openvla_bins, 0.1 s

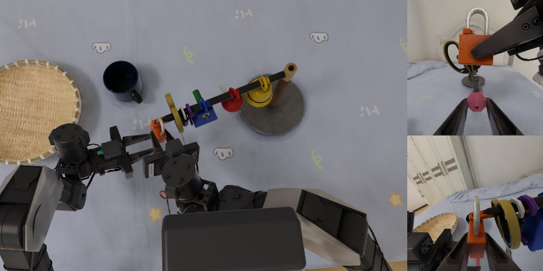R -94 -1 816, -41 -69 60, 91 -27 32, 20. L -118 18 882, 90 -29 32, 37 90 -23, 26. Camera 1002, 0 -23 -97

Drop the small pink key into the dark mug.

128 128 127 128 128 128 0 128 129 129 126 128 128 0
